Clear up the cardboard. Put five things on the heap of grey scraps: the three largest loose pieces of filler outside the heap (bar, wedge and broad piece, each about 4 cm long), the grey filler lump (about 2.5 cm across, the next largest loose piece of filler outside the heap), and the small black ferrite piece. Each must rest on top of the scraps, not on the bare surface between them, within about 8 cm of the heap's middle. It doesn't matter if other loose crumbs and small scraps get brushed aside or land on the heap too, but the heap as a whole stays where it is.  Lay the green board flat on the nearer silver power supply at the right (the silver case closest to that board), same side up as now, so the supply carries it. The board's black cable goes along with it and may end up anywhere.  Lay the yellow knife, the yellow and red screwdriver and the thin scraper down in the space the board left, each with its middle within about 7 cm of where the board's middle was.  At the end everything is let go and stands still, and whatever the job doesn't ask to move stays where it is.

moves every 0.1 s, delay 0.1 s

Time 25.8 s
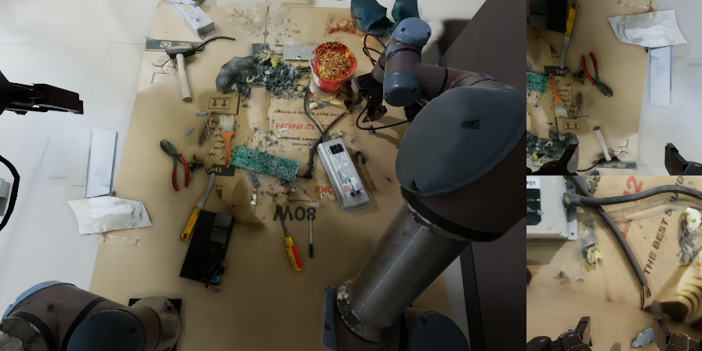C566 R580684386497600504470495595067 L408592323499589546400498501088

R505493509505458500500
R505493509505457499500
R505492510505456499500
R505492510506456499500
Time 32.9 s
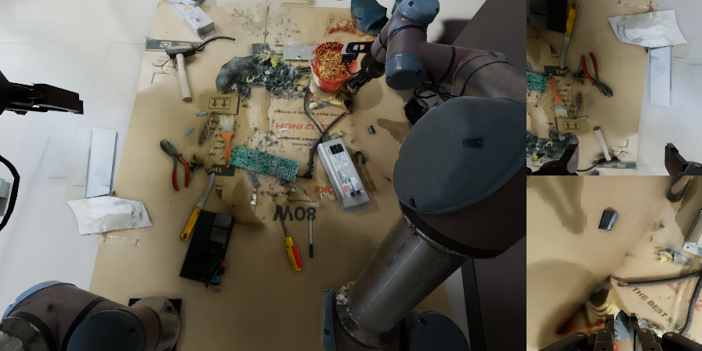C566 R569667396488598516420500440018 L408592323499589546400498501088

R450458499
R449458499
R461467499
R474477499
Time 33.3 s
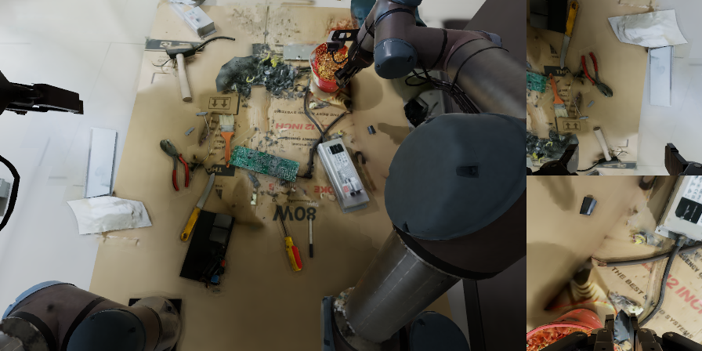C566 R557658396488598516420500440018 L408592323499589546400498501088

R485485499
R493491500
R497494500
R499495500
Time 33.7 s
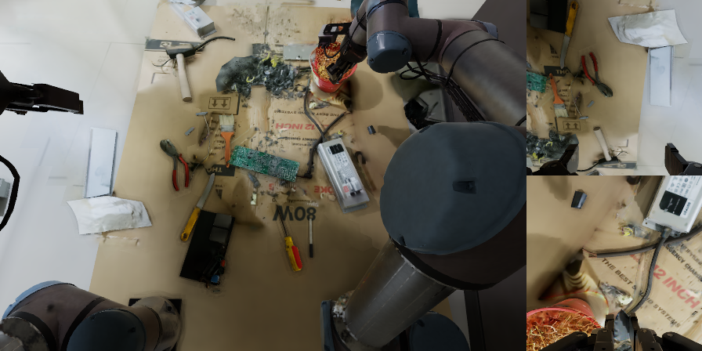C566 R552654396488598516420500440018 L408592323499589546400498501088

R500496500
R500497500
hold
hold
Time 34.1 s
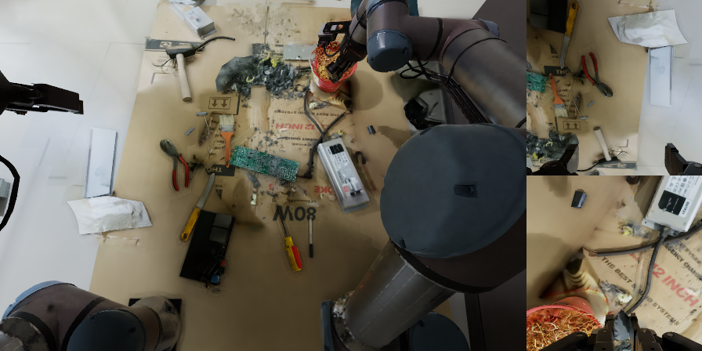C566 R552653396488598517420500440018 L408592323499589546400498501088

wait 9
R498502504500498500490
R489505516501492498490
R476509533503482496490
R458515551506471494490
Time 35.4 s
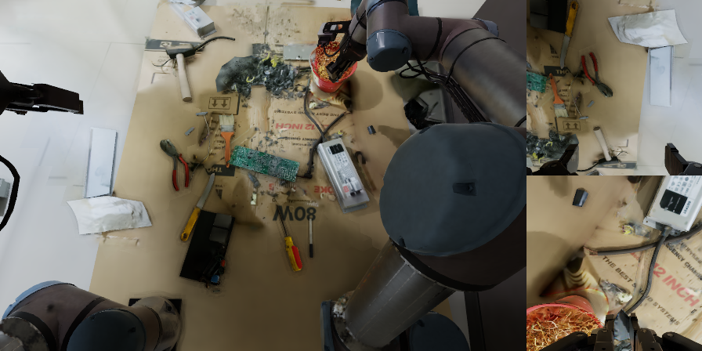C566 R551654397488598517421501438018 L408592323499589546400498501088

R440523567508460491490
R422532578510451489490
R406540582511444487490
R423534564508456490490
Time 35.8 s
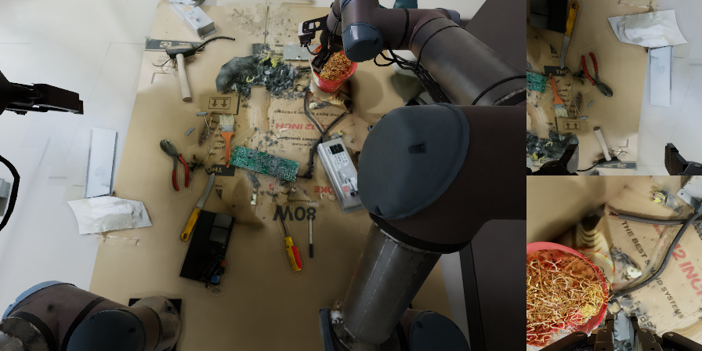C566 R539658412489598519443509418018 L408592323499589546400498501088

R414539560509454489490
R408544554509453489490
R401549550510451488490
R400551543509452488490
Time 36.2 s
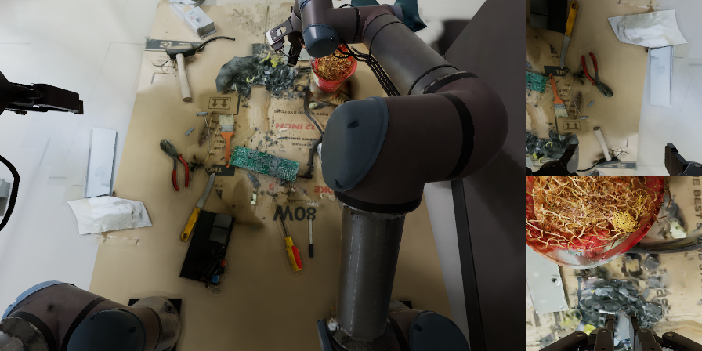C566 R518668428490597522481520404018 L408592323499589546400498501088

R410547534508458489490
R430538523506468492490
R453526514504479495490
R472516507503487497490
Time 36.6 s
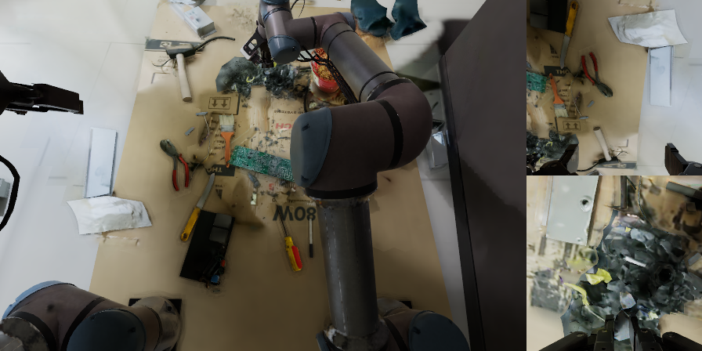C566 R497679437490596525518526405018 L408592323499589546400498501088

R485508503502493498490
R493503502501497499490
R496501501
hold
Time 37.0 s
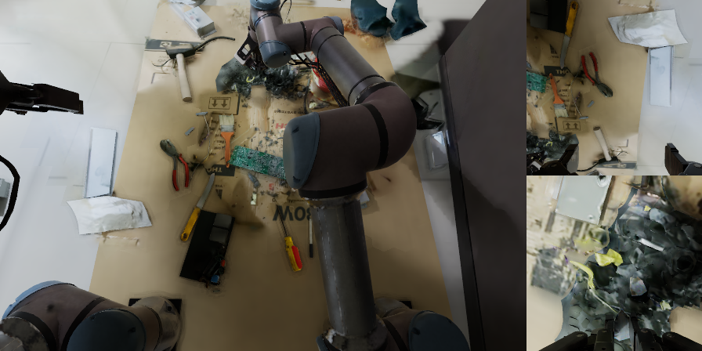C566 R492682439490596526526527407018 L408592323499589546400498501088

hold
hold
hold
hold
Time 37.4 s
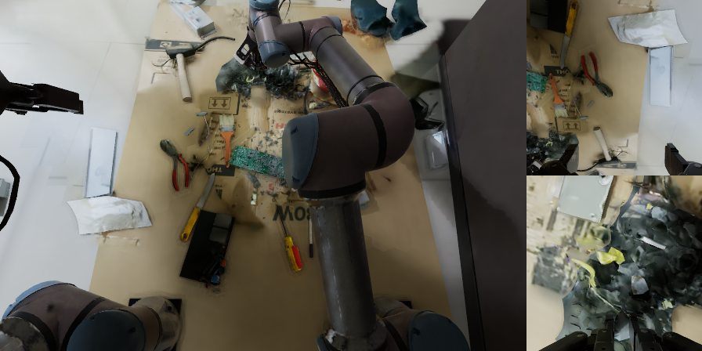C566 R491682439490596526526527407018 L408592323499589546400498501088

hold
R501502500
R501504500
R501507500
R501511500
R501512500
R501511500
R501509500500500500514
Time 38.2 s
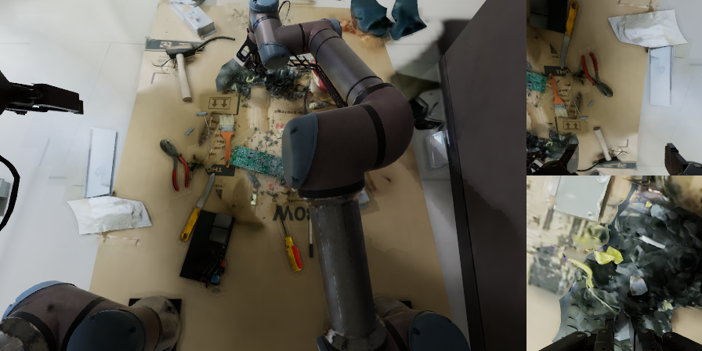C566 R491684439490596526526527407018 L408592323499589546400498501088

R501506500500500500513
R501504500500500500513
R501502500500500500513
R501501500500500500509
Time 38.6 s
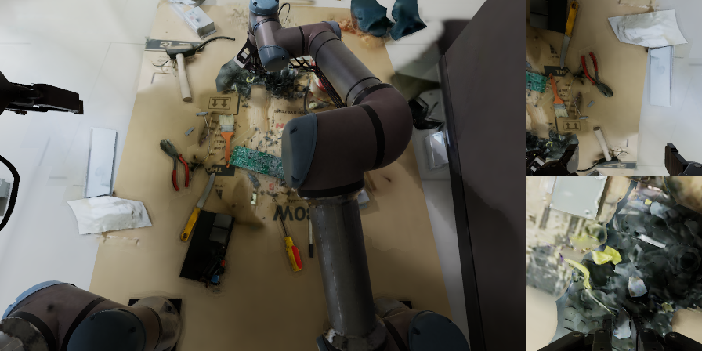C566 R491685439490596526526527407027 L408592323499589546400498501088

hold
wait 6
R499492500
R499484500
R502466496500500500508
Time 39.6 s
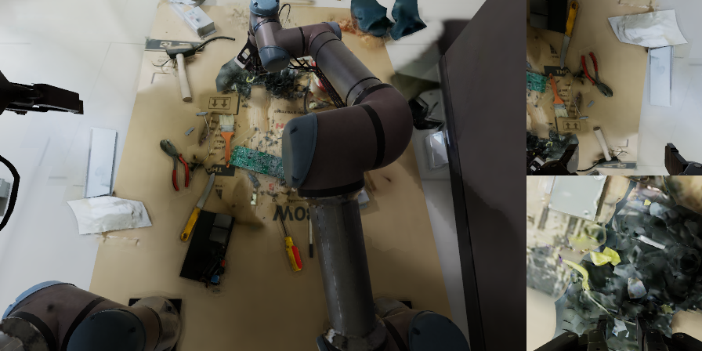C566 R492686439490596525526527407031 L408592323499589546400498501088

R505448492500500500508
R513434480501500500518
R521426469501500500518
R525433463500500500516
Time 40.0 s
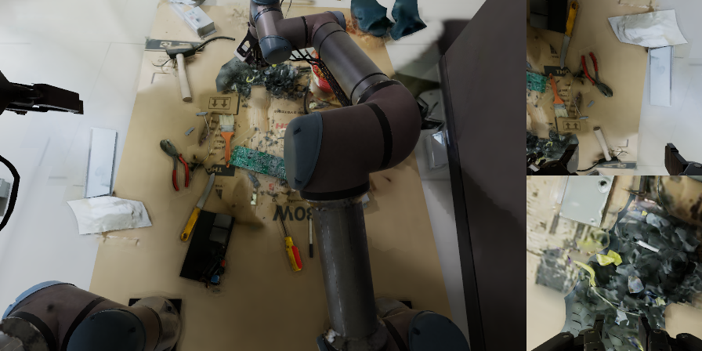C566 R493676437490596525526527407038 L408592323499589546400498501088

R526441461500500500515
R525449462500500500512
R524454464500500500510
R524457463500500500511
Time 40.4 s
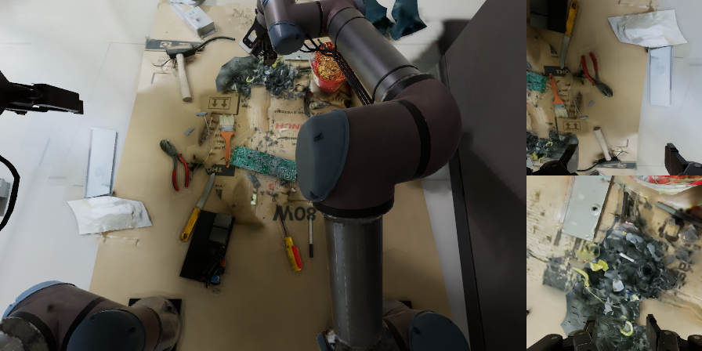C566 R499661428490596525526527407053 L408592323499589546400498501088

R525458462500500500510
R526459461500500500510
R526460460501500501509
R527460458501500501510
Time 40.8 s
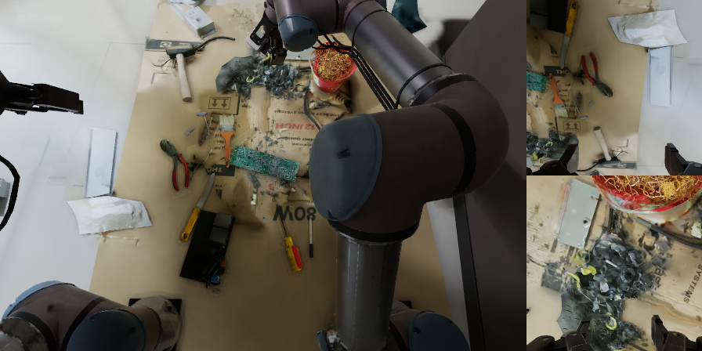C566 R505652419490596525526527407063 L408592323499589546400498501088

R528460457501500500510
R529459456501500500511
R529459456500500500510
R523469466500500500506
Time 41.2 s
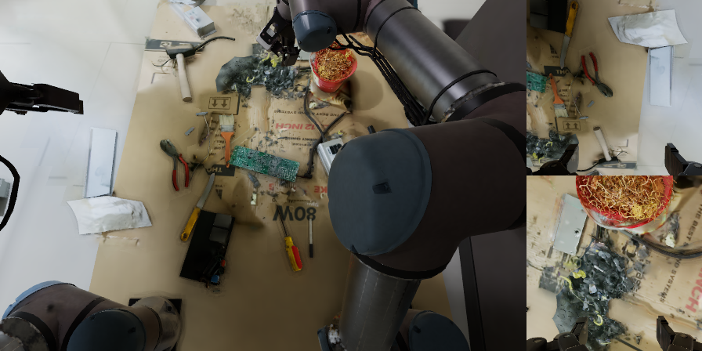C566 R511642409490596526526527407073 L408592323499589546400498501088

R515479476500500500505
R509488486
R504493493
R502496496
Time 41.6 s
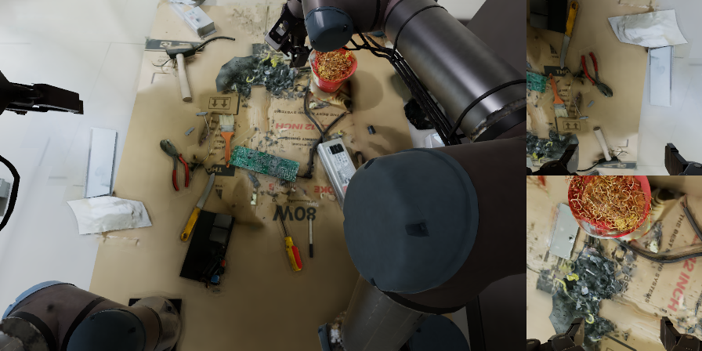C566 R515637402490596526526527407079 L408592323499589546400498501088

R501497498
R500498499
hold
hold
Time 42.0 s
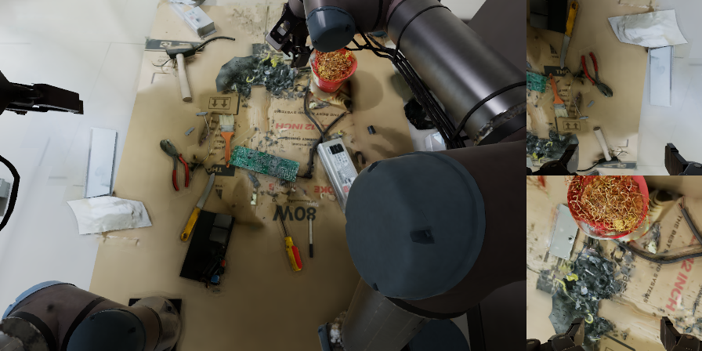C566 R516636401490596526526527407079 L408592323499589546400498501088

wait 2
R512508501499500499500
R543529501497499497500
R588558497493498494500
R634588487489497491500
R617577487490497493500
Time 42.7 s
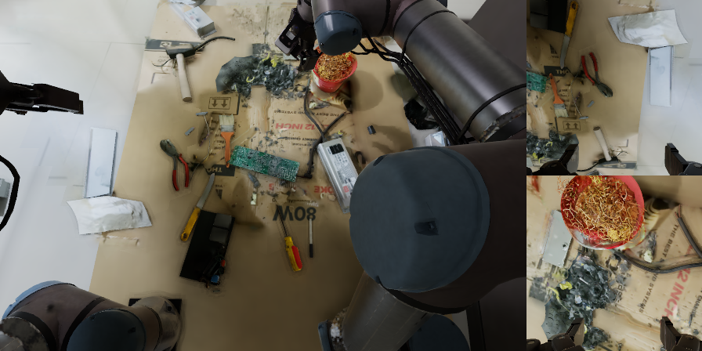C566 R525641401492597523527525407079 L408592323499589546400498501088

R588559487492498495500
R604570474490497495500
R624584456488496495500
R607573460489497496500
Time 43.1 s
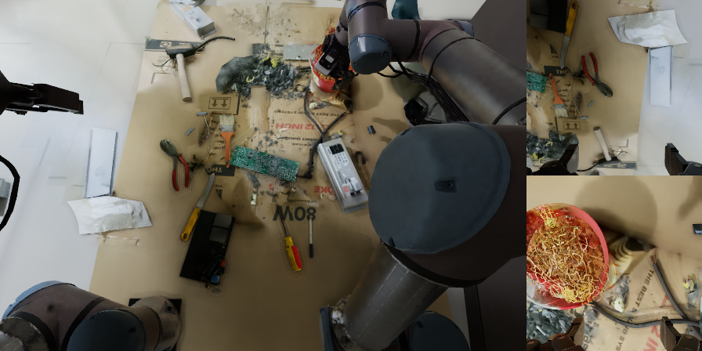C566 R552658397497599515531516406079 L408592323499589546400498501088

R580555467492498497500
R582558456491497498500
R582559449490497498500
R575555450491497499500
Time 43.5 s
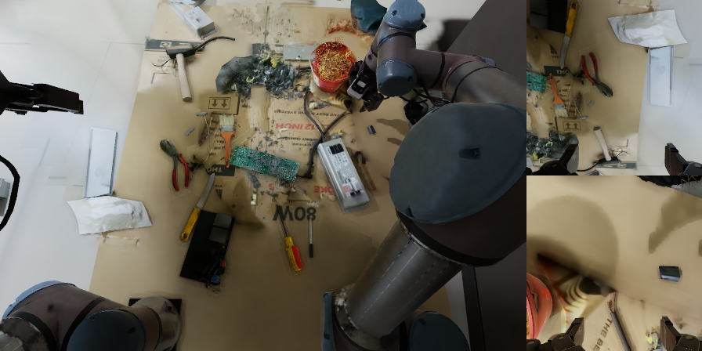C566 R575674387499600507533507406079 L408592323499589546400498501088

R556542460493498499500
R535527474495499500500
R519516485
R509509492
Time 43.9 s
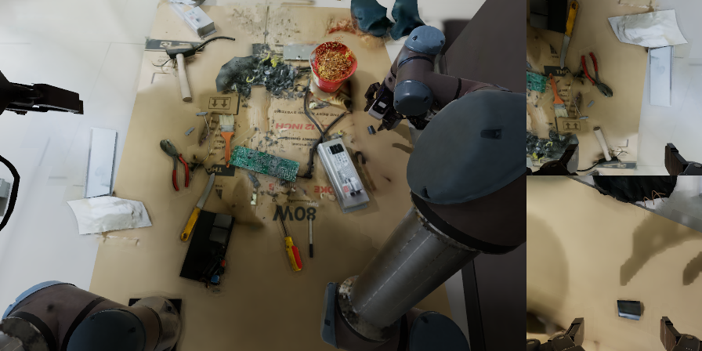C566 R590684377500600501535501406079 L408592323499589546400498501088

R505505496
R502504498
R501503499
hold
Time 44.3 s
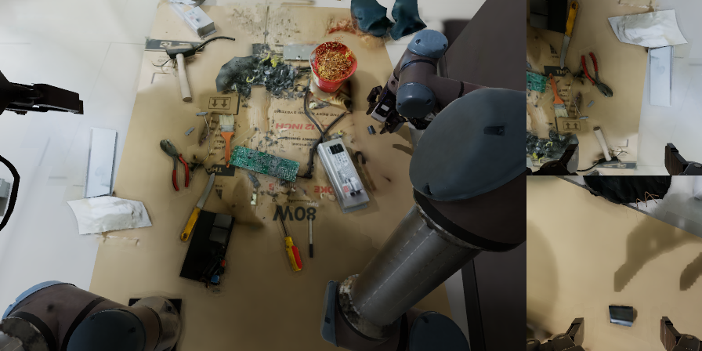C566 R591686375500600500535500406079 L408592323499589546400498501088

hold
hold
hold
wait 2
R499503500500500500482
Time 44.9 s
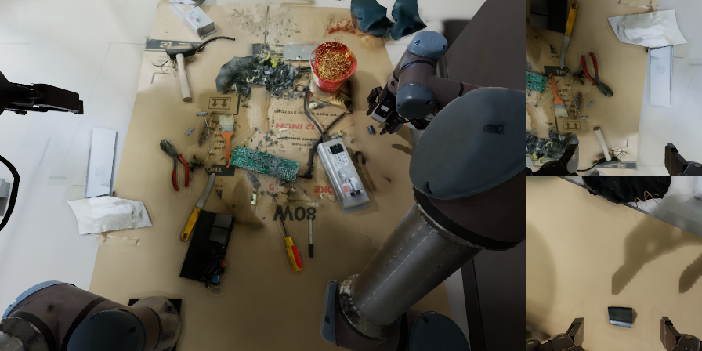C566 R591687375500600500535500406079 L408592323499589546400498501088

R499508499500500500482
R499513499500500500472
R499517499500500500472
R499517499500500500484
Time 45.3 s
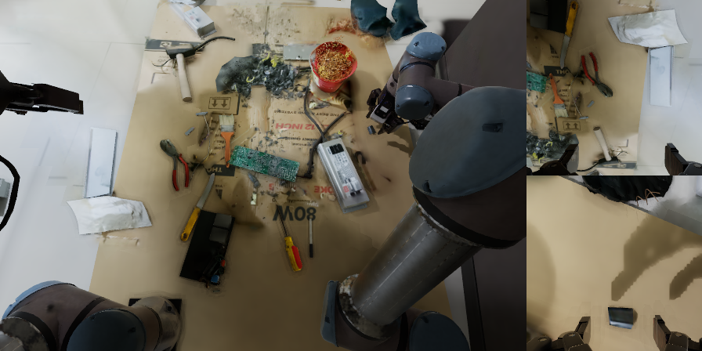C566 R591688375500600500535500406063 L408592323499589546400498501088

R499516499500500500490
R499514499
R500511499
R500509500
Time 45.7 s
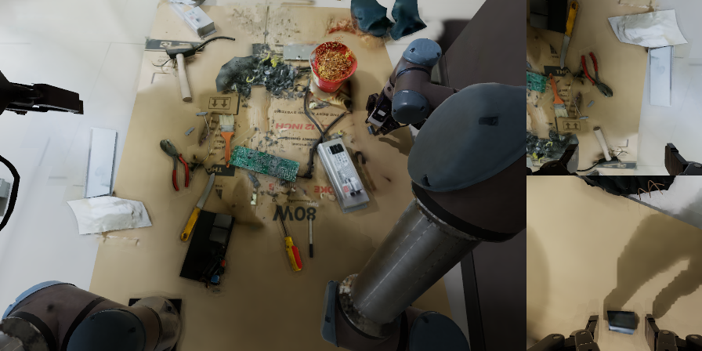C566 R591692375500600500535500406050 L408592323499589546400498501088

R500506500
R500504500500500500460
R500502500500500500460
R500502499500500500460
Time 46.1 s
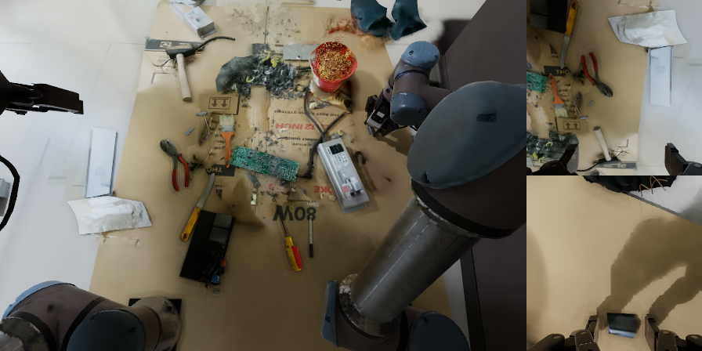C566 R591693375500600500535500406050 L408592323499589546400498501088

hold
R500501499500500500463
R500500500500500500471
R500500500500500500471
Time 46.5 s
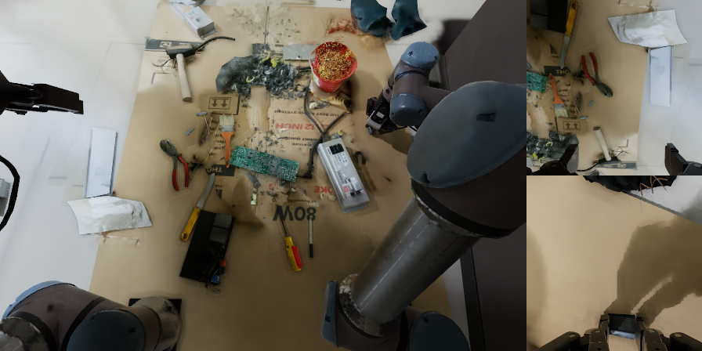C566 R591694375500600500535500406029 L408592323499589546400498501088

R500500500500500500471
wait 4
R500492500
R500485500
R497471500
R494457501
R481447502
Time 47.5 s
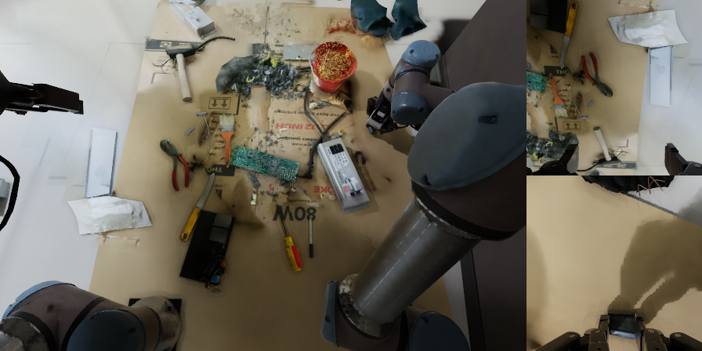C566 R591691375500600500535500406029 L408592323499589546400498501088

R470442503
R456439504
R445437504
R435437505
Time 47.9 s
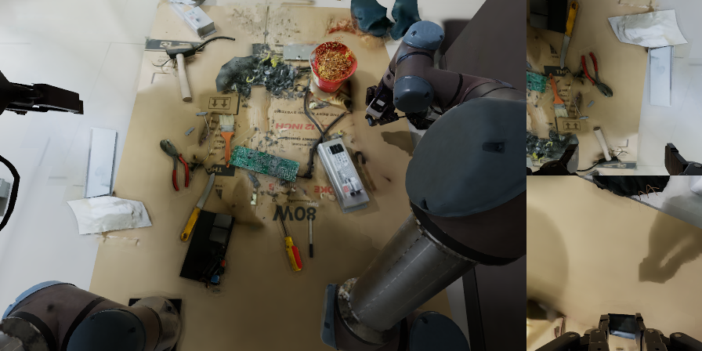C566 R585679376500600500535500406029 L408592323499589546400498501088

R448451503
R443451504
R459464502
R470474502
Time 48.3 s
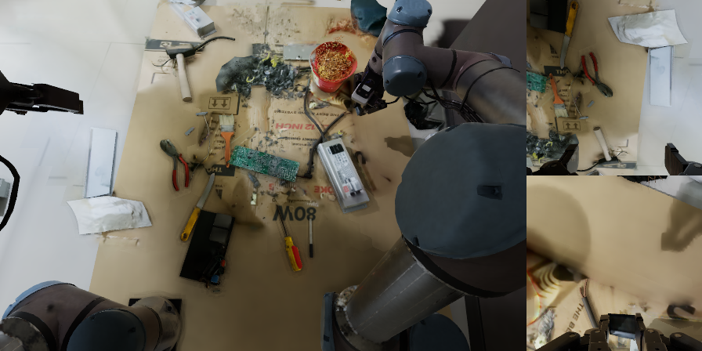C566 R571667377500600500535500406029 L408592323499589546400498501088

R482483501
R491490501
R496493501
R498495501
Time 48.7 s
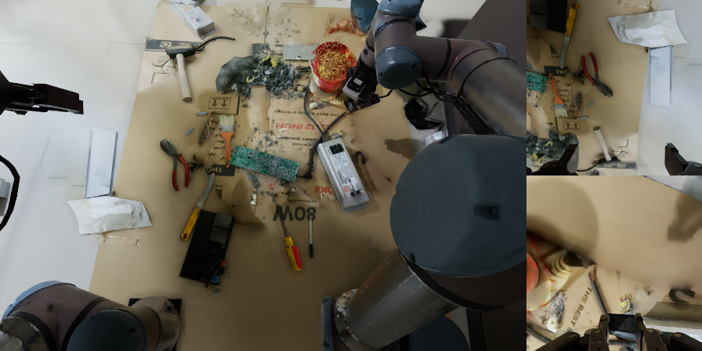C566 R565662377500600500535500406029 L408592323499589546400498501088

R499496501
R500497500
hold
hold
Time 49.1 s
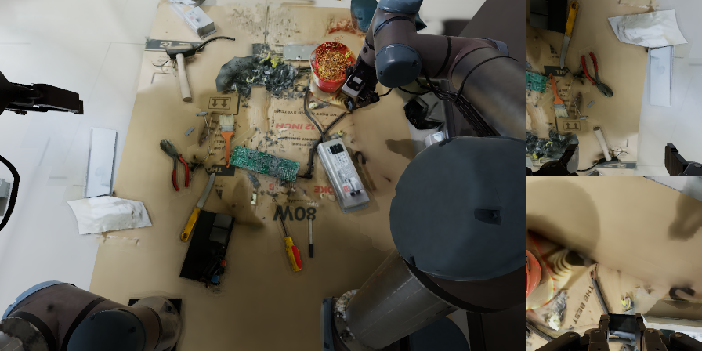C566 R565661377500600500535500406029 L408592323499589546400498501088

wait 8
R496501507
R485502524502500500490
R468504549505501500490
R444507577509502501490
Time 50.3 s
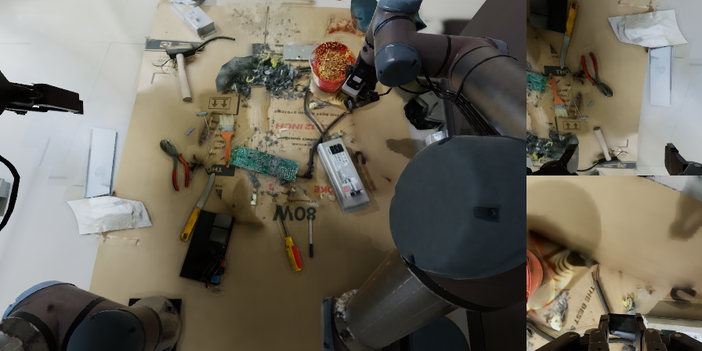C566 R564661379500600501535501406029 L408592323499589546400498501088

R419512600512504502490
R429511584510503503490
R408516593512504504490
R388523596513504506490
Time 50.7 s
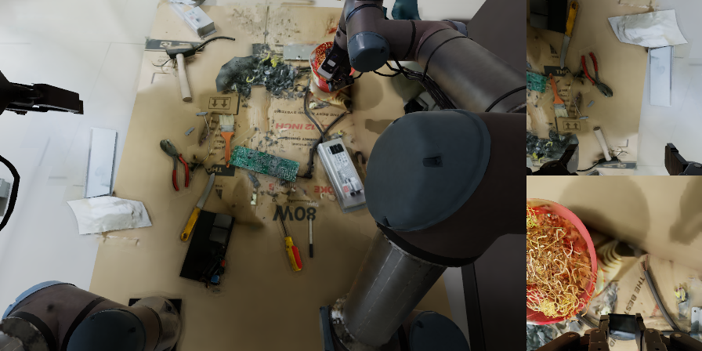C566 R550663399499600509533508406029 L408592323499589546400498501088

R405520576510503505490
R385526578511503506490
R413521554508502505490
R395527555509503506490
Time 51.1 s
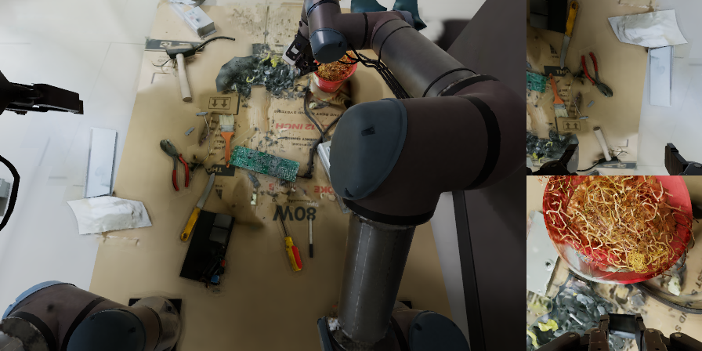C566 R526668420496598518529519406029 L408592323499589546400498501088

R382532551510503508490
R403527539508502507490
R397529534508502507490
R406528526506502507490
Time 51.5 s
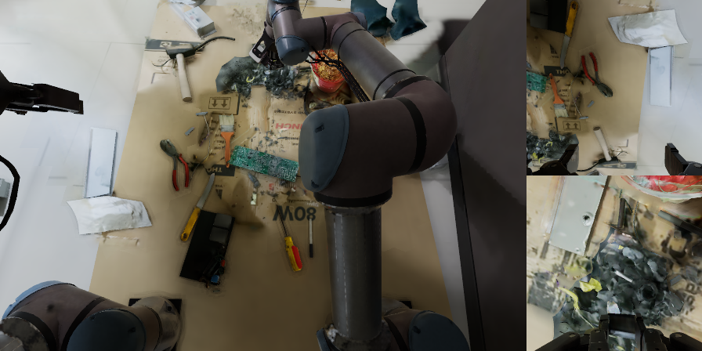C566 R502674433491596526526527407029 L408592323499589546400498501088

R421523519505501506490
R443517512503501504490
R465511506502500503490
R480506502
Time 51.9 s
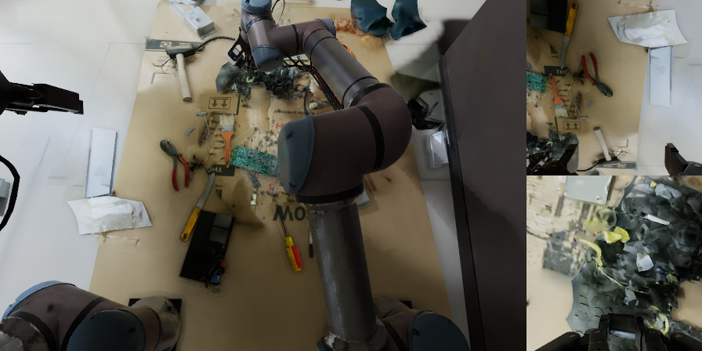C566 R483680438487594530524533408029 L408592323499589546400498501088

R490504501
R494502500
R496502500
R497501500
